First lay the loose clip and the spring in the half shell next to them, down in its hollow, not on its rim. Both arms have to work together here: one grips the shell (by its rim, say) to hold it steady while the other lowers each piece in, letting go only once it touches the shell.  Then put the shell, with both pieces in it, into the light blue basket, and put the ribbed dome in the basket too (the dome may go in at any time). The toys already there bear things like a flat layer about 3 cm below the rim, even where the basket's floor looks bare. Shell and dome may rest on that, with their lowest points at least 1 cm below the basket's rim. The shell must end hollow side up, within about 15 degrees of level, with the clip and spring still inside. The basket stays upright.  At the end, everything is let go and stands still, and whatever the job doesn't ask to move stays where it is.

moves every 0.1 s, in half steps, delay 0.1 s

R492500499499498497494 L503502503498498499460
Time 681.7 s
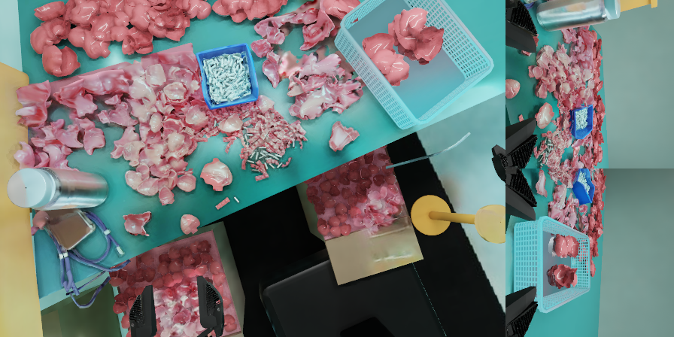C585 R618649287437526573576503565083e674665169 L465650220483527595598500518083e523672110

R484500498498496495494 L508506507494498498460
R462498493497492490495 L518508518492496494460
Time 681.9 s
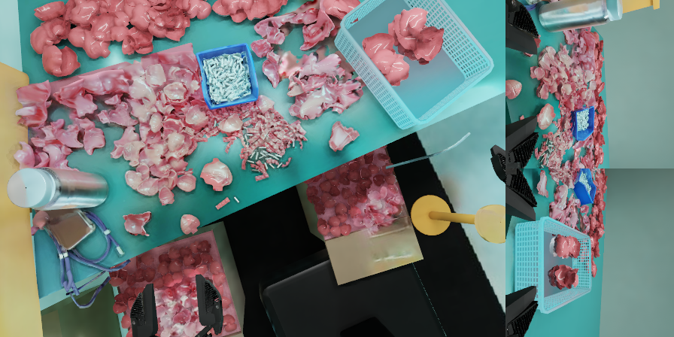C585 R617650287437528572576502565081e675665170 L465651220482529594598499520072e523672111

R447500491497488486500e538486559 L522510524488494493460e452508539
R429498488496482483500e543482589 L526506526488496493466e448508548
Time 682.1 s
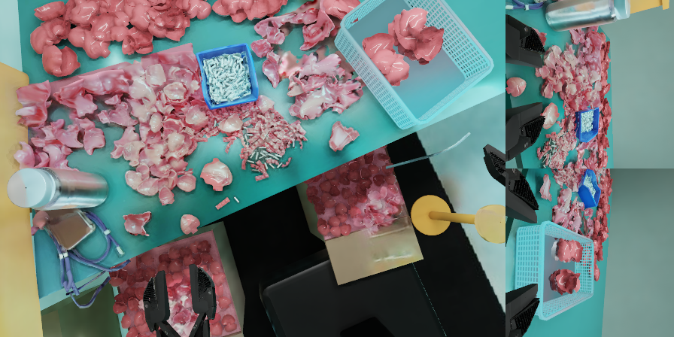C585 R613650286436531570574500568077e677665175 L467653221480534592597497522043e520673114

R425502489493480480500 L521506522489496495476
R424498490497480481500 L512500518494496498487
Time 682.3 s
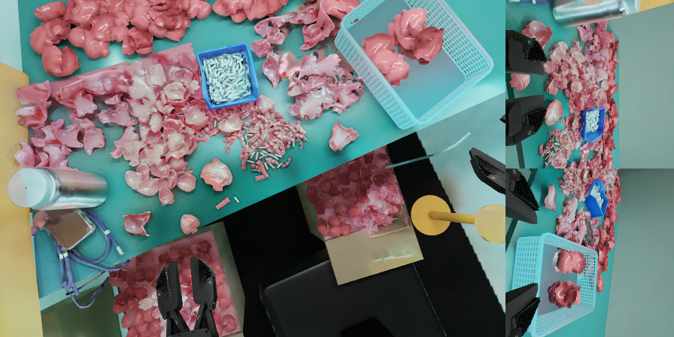C585 R606651284433538565569498572077e681663185 L469655223479539590597496525023e515674119

R429494493498480484500e505480619 L512496513499500497495
R438498492496482488500e509472599 L510502508495498496500
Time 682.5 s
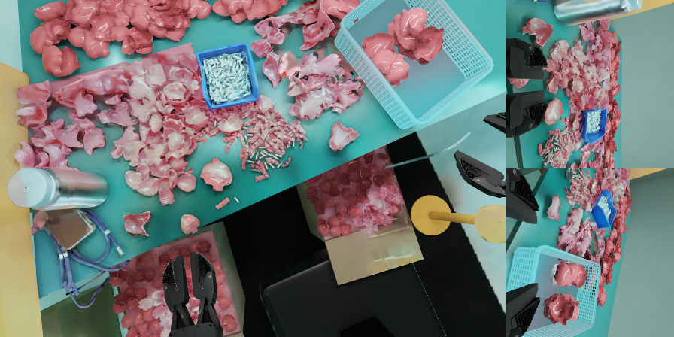C585 R598651283431543559563495577077e681662197 L471654225478540589597495526016e513674123

R454500501498488488500 L504504506494496498500e454480485
R448504496496484490500 L507506509493498497500
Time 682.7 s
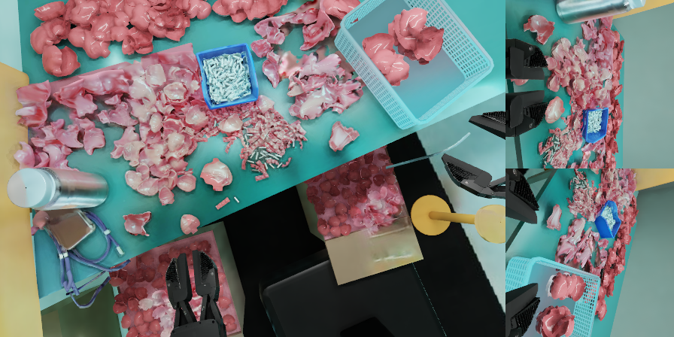C585 R592651282430547555559493581077e682660207 L471655226478542588596495527015e509673122

R438502494496482490500e502458585 L511510511493498495500
R433504494496480488500e511442584 L515508515493498495500e466486503
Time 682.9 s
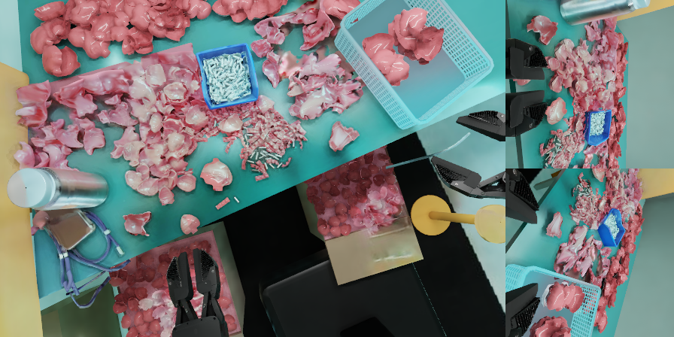C585 R587651281429550549553492584077e680657216 L472656226477545586596494529015e505672122

R433510494496480488500 L515510515492496494500e459476485
R428508492496478490500 L522516520488494493500
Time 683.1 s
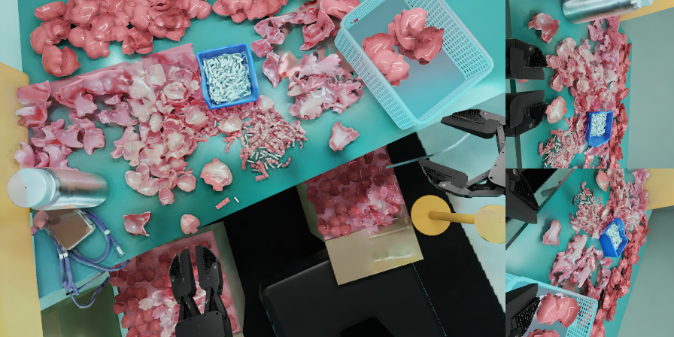C585 R580652280428554544547491588077e680652224 L472656228475547585595494531015e501670122

R427508489496478490500e487440573 L528524522486494492500
R428512492496478490500e487438568 L538532529482492491500e432452487
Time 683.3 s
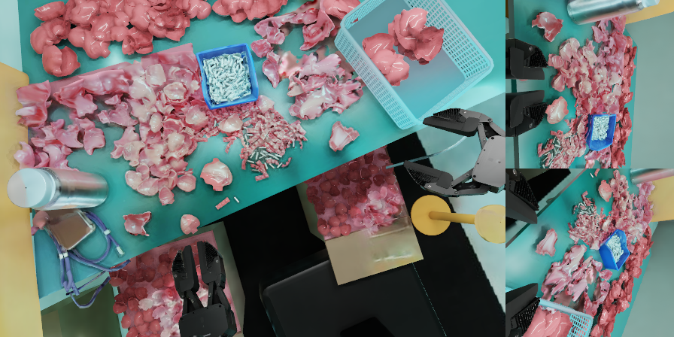C585 R572652279427557537539491592077e678648232 L474658230473551582593493535015e496667121

R429516493496478490500 L538536533480488490500e425450504
R425516489494476493500 L545546532476488490500
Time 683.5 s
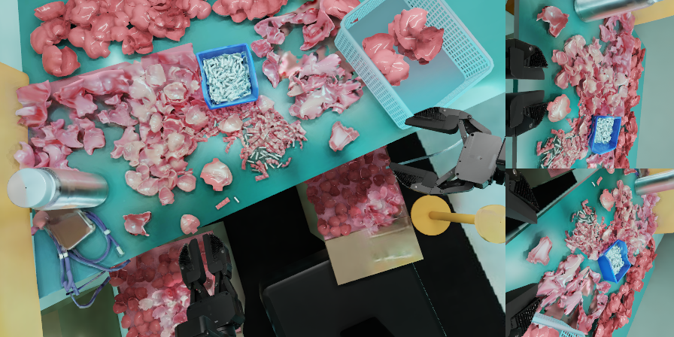C585 R565654279426560531532491594077e676642239 L476660233471557577591492541015e489663121

R422514490496476494500e453470550 L544542535478488491500
R425516489496476494500e459464548 L540534534481488492500
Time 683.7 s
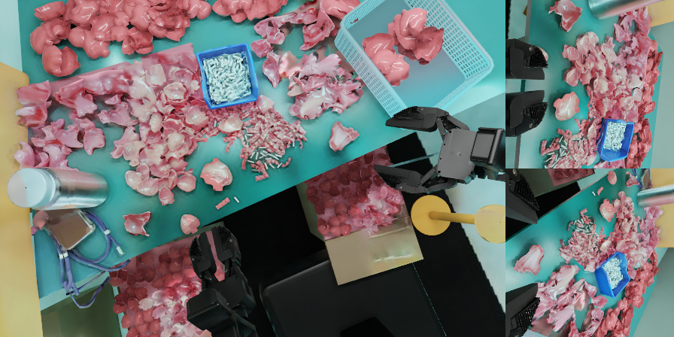C585 R557655277425562523523492597077e670640244 L480665236468564570588493547015e484659124

R428518492496476494500 L536530532483488493500e457472558
R422520490495476496500 L532524528487490495500e435440538
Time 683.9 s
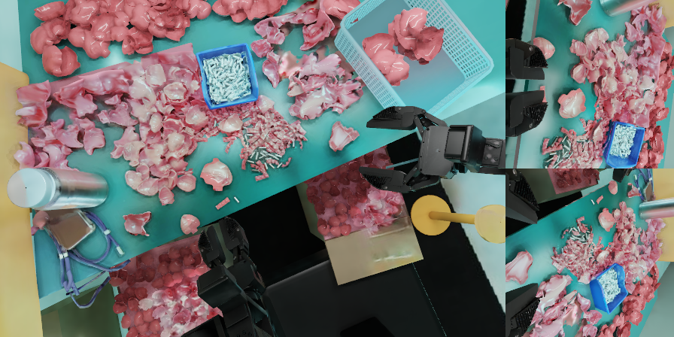C585 R550657277425564516515493599077e666637249 L483668239467569564585493552015e480658131

R418520490494476498500 L522522520488492497500
R412524488496474498500 L515520515489492500500
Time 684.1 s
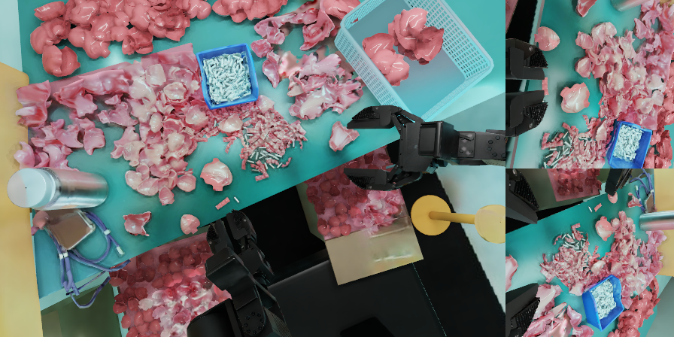C585 R542659276424565508506494600077e660636252 L486671241466573559583493555015e474652134

R409528491496472498500 L515518515490494498500e446426536
R409532489494472500500 L513516512491494501500
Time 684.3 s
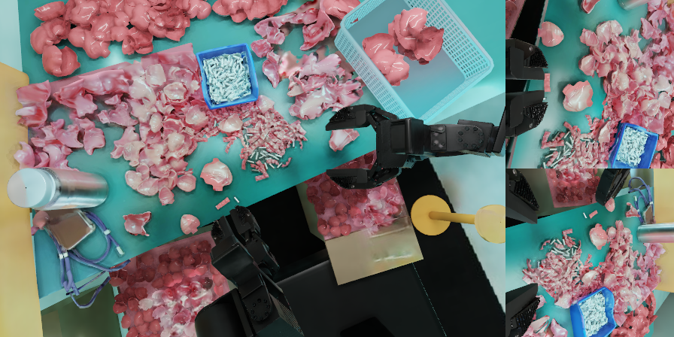C585 R532661275424565500496496600077e653634255 L488673243465575556581495558015e469645138

R410534493496474500500 L510514513493494501500
R412536494496474500500 L511512511494496500500
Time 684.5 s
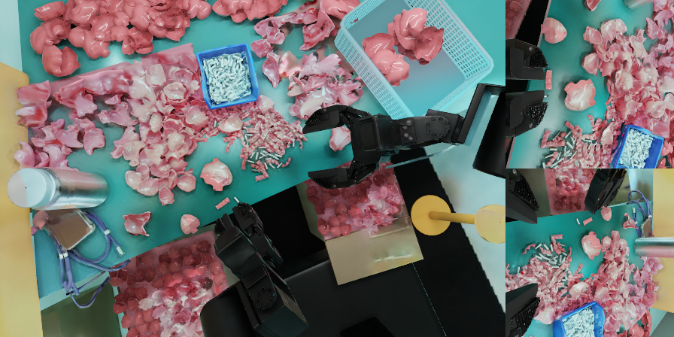C585 R523664274424564491486497599077e646633257 L489675244464577553579496561015e465639141

R412536494495476502500 L509510510494494500500
R425532499497482503500 L509510510494494500500e481446542
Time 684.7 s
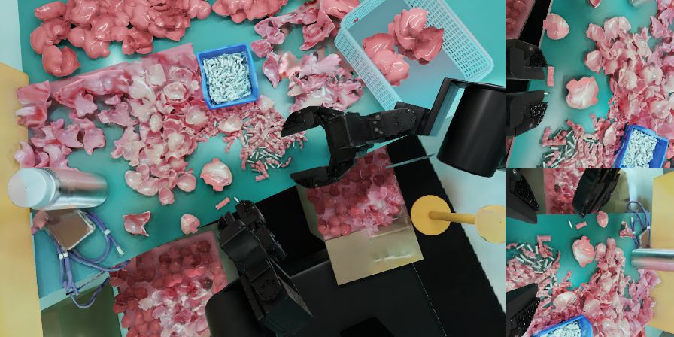C585 R513667272425563482476499597077e638632258 L491676245463578550578497562015e462635145

R438528498497484503500 L506510511493496501500
R454520501497488503500 L506510511495496502500
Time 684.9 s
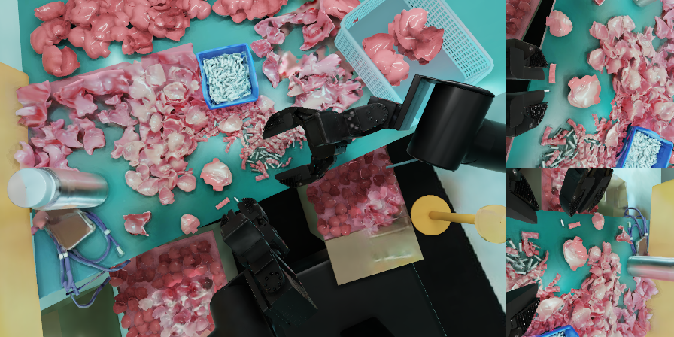C585 R506670272425562476469499595077e631632258 L491677246463580547577498564015e461630149

R464516503497492501500 L509508510496496500500
R479510504499494502500 L506504507
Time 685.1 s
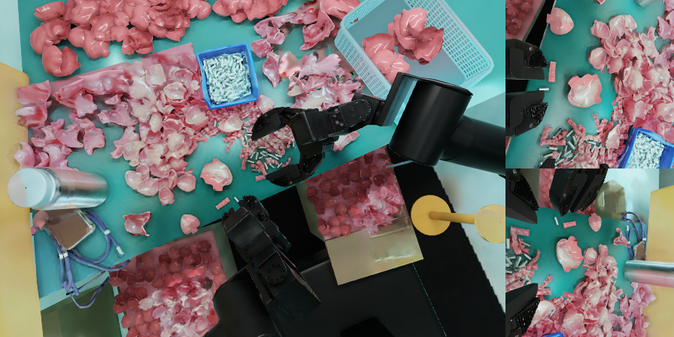C585 R501672271426561472465500594077e626632258 L492678247462580545576499565015e460627153

R487506501 L502502505500498500500
R495504502
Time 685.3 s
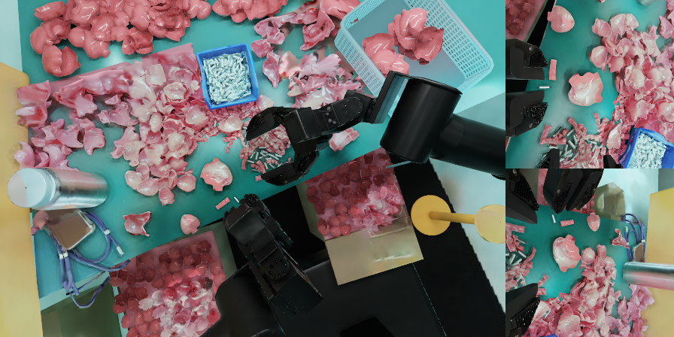C585 R499672272426560471463500593077e624632258 L492679248461581544575500566015e460625155

Le499488508
Le498488506
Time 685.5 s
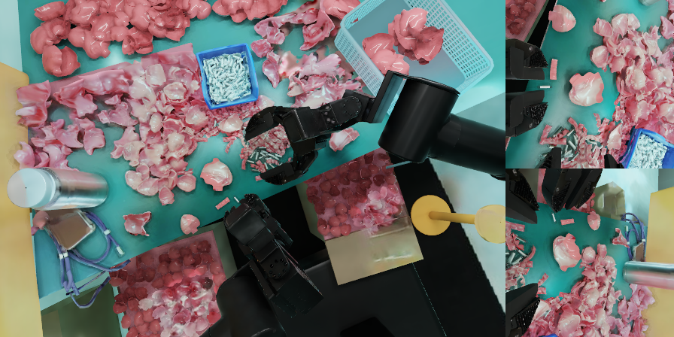C585 R499673272426560471463500593077e623632258 L493679248461581544575500566015e460625155

hold
hold
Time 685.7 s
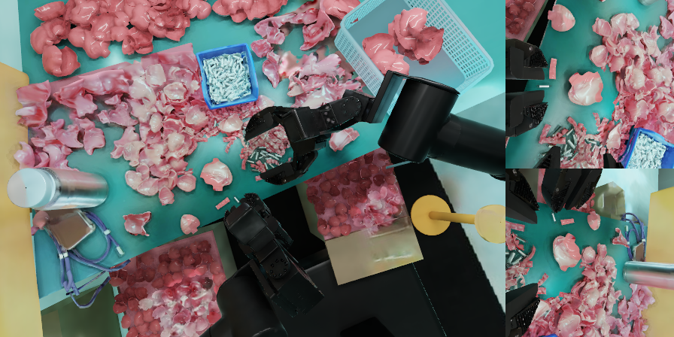C585 R499673272426560471463500593077e623632258 L493679248461581544575500566015e460624156

hold
L500504500
L499510502
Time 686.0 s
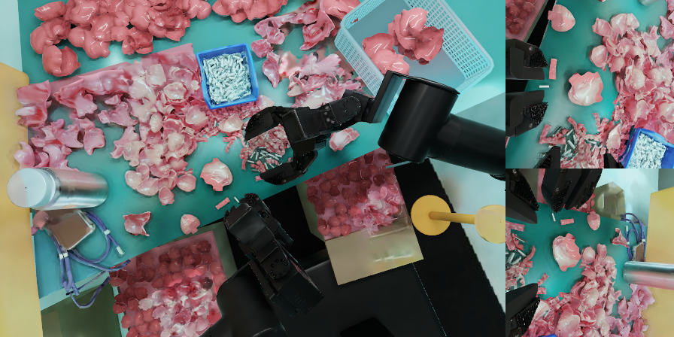C585 R499673272426560471463500593077e623632258 L493679248461581544575500566015e460624156

L499512502
L500514500
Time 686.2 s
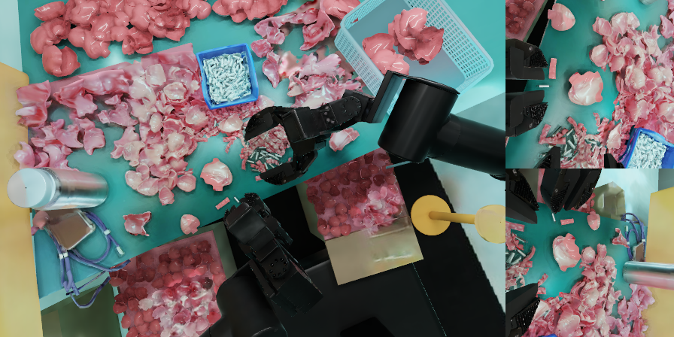C585 R499673272426560471463500593077e623632258 L493680248461581544575499566015e460624155

L501514503e499488508
L501514503e498486510
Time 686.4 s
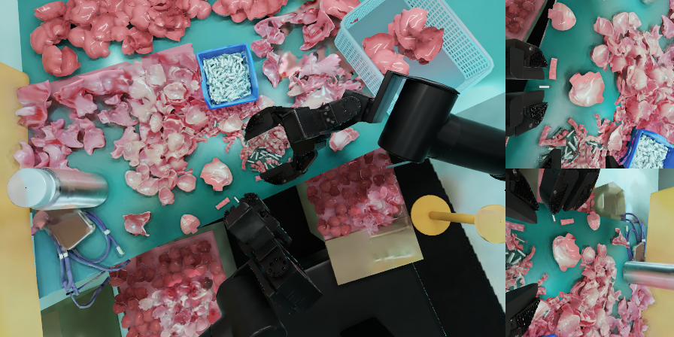C585 R499673272426560471463500593077e623632258 L493681248461581544575499566015e460624156

L499510502
L499510502
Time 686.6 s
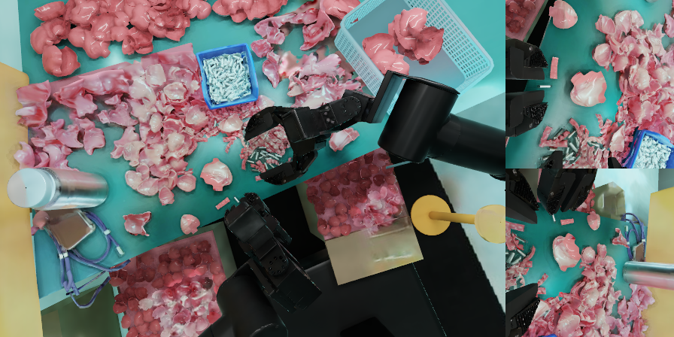C585 R499673272426560471463500593077e623632258 L493683248461581544575500566015e459622156

L500510504
L501514503500502500500
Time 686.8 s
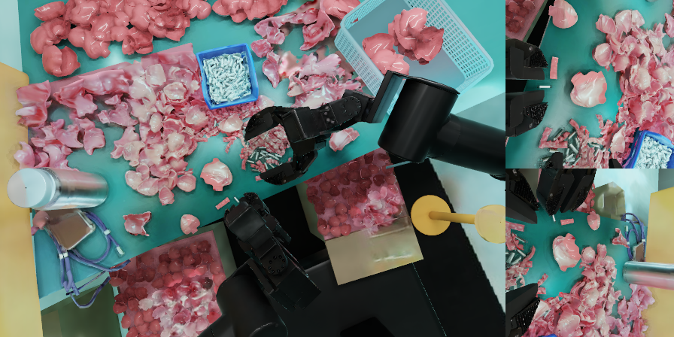C585 R499673272426560471463500593077e623632258 L492683249461581544575500566015e459623156

L501516503
L499514502e499490508
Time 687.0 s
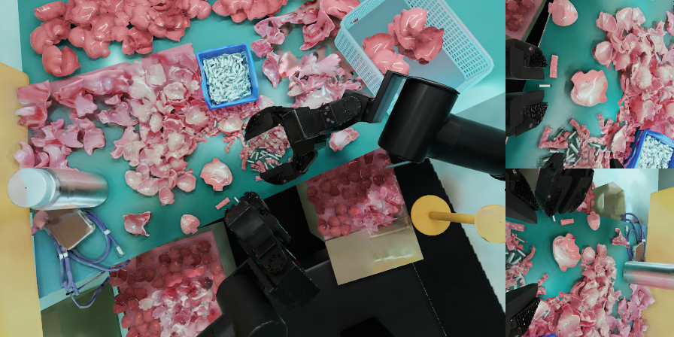C585 R499673272426560471463500593077e623632258 L492684249462581545575499566015e459623156

L500512500e498486510
L502506501
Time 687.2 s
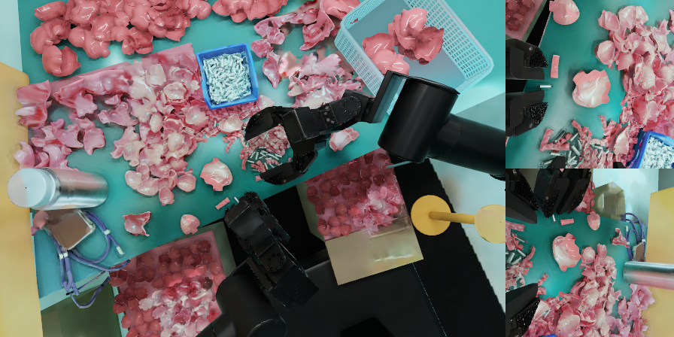C585 R499673272426560471463500593077e623632258 L492686249462581545575499566015e459622157

L502506501
L501506503
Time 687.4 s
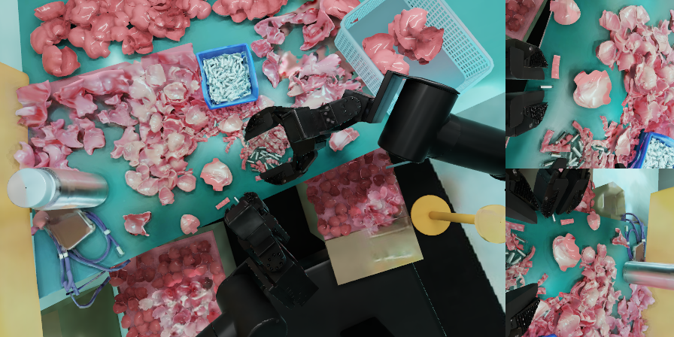C585 R499673272426560471463500593077e623632258 L492687249462581544575500566015e459621157

L501508503
L502510501
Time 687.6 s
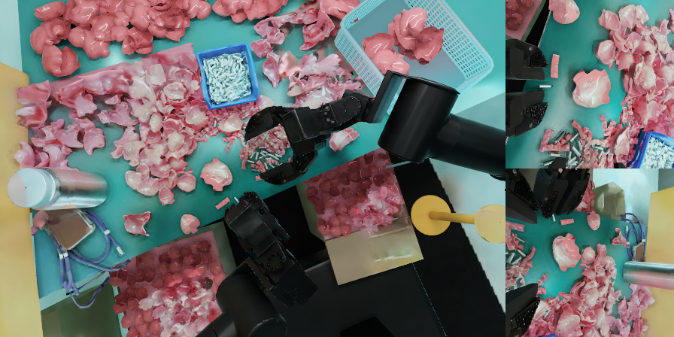C585 R499673272426560471463500593077e623632258 L492687249461581545575499566015e459621157

L500500500
hold
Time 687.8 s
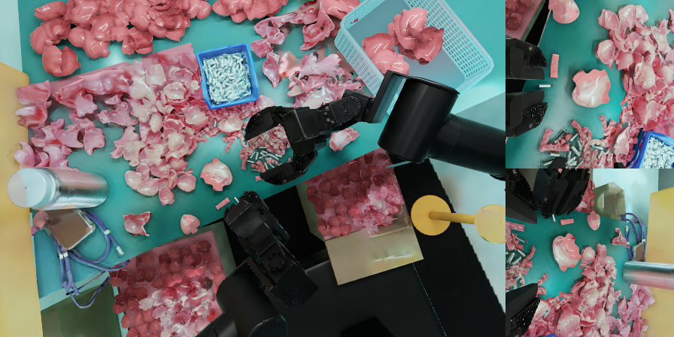C585 R499673272426560471463500593077e623632258 L492687249461581545575499566015e459621157

hold
hold
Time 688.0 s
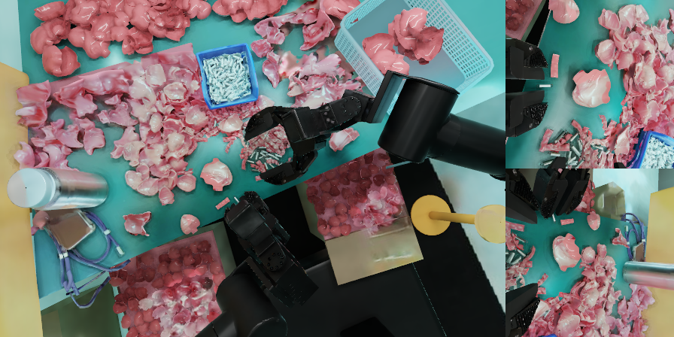C585 R499673272426560471463500593077e623632258 L492687249461581545575499566015e459621157

hold
L501502503
hold
L501500503500500500485
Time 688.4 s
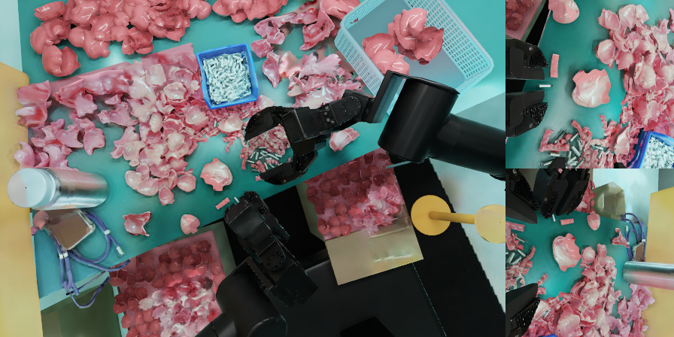C585 R499673272426560471463500593077e623632258 L492687249461581545575500566015e459621157

L501500503502500501485
L505502504503500499490
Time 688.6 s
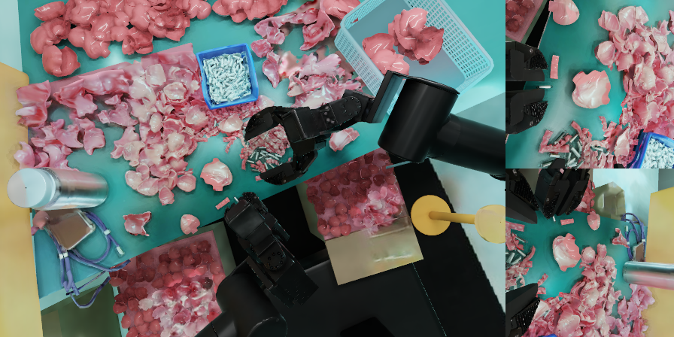C585 R499673272426560471463500593077e623632258 L492686249461581545575500566007e459621157

L504504500
L504504500
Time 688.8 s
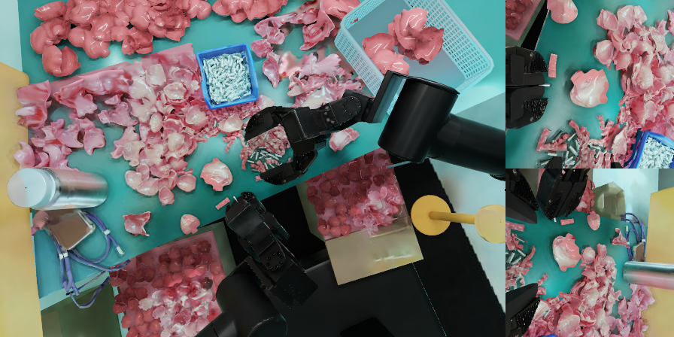C585 R499673272426560471463500593077e623632258 L492686250461580545575499566003e459621157

L504504500
L504492500
L505480498
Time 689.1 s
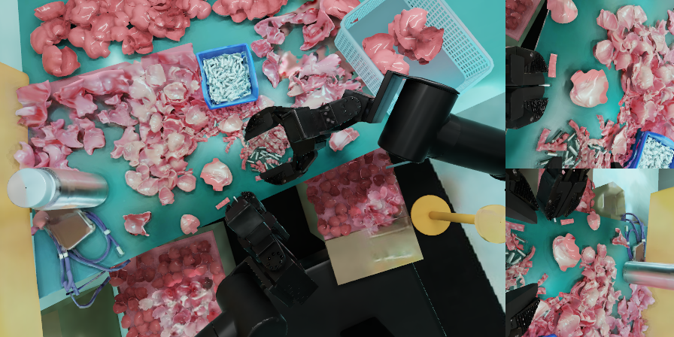C585 R499673272426560471463500593077e623632258 L492686250461580545575499566003e459621158

L497450503494504498498
L484428508493506495498e489446495
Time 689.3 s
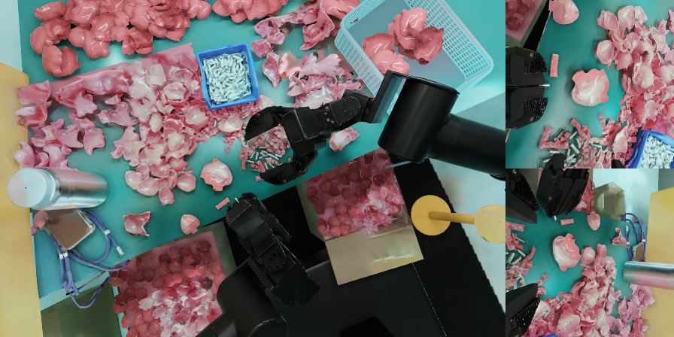C585 R499673272426560471463500593077e623632258 L493684249463582544576500565003e459620157

R491504496 L458436517489508491498
R480506492 L441460517482512486498
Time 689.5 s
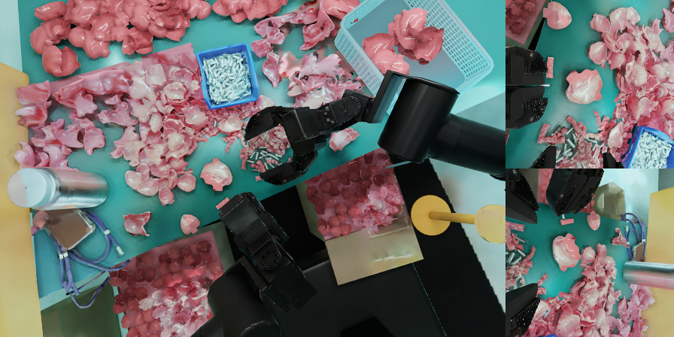C585 R498673272426560471463500593077e623632258 L491678249467585541578500563003e458615157

R456514482 L439472518479512483498
R439522479 L445474523479514483498
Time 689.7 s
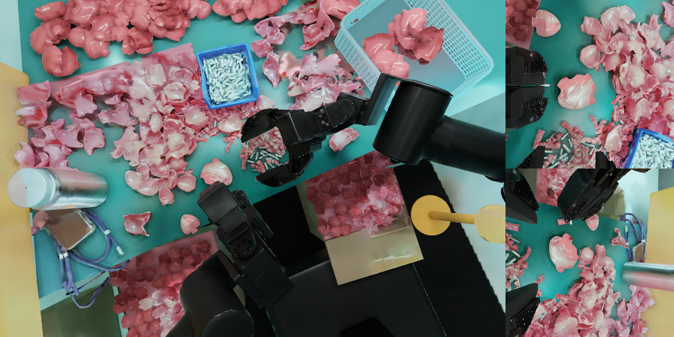C585 R495674270426560471463500593077e620632257 L486676250474590536581500559003e457610156

R437524474 L464486529482516482498
R445524482 L476492533482514482498
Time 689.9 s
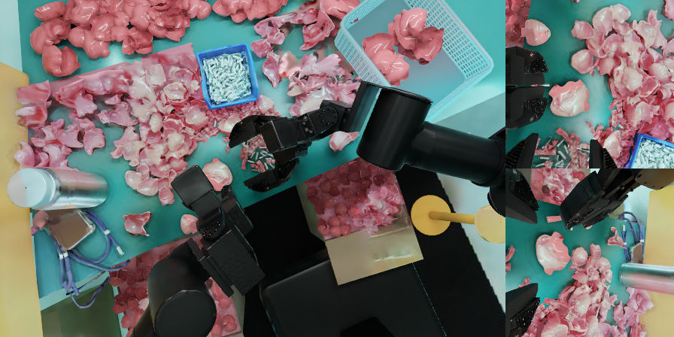C585 R489676267426560470463500593077e614633255 L481674252482594529584499554003e458607158

R463516489 L486502533482514482498
R478510495 L496508535483514482498
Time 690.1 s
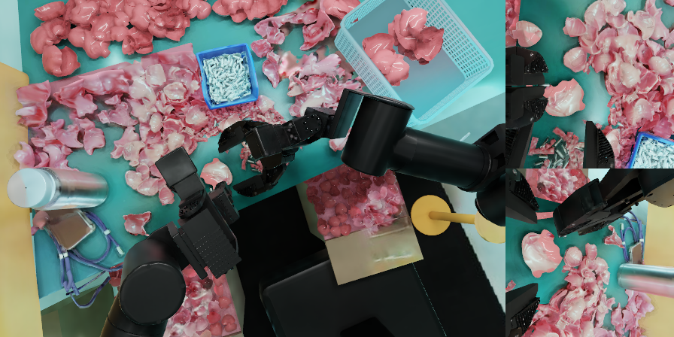C585 R483678265426560470463500593077e609633253 L479674255491597524587496549003e459606164

R492506503e490486503 L504514532485514485498
Re496486505 L509516532486512486498
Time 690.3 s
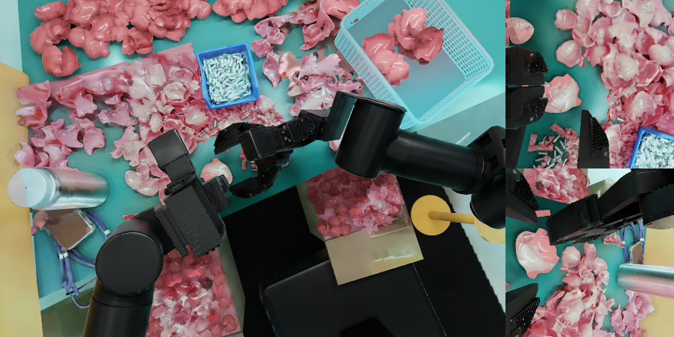C585 R481678264426560470463500593077e607632253 L479675258498598518589493545003e462605172

R503504508 L509516530488510487498
R502502505 L509514525490510487498
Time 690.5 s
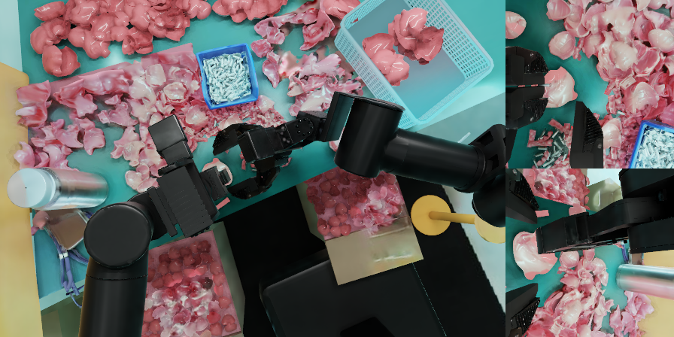C585 R481678264426560470463500593077e607631253 L480676261505599513591490541003e465605179

L508512518491508490498
L505510515493504495498
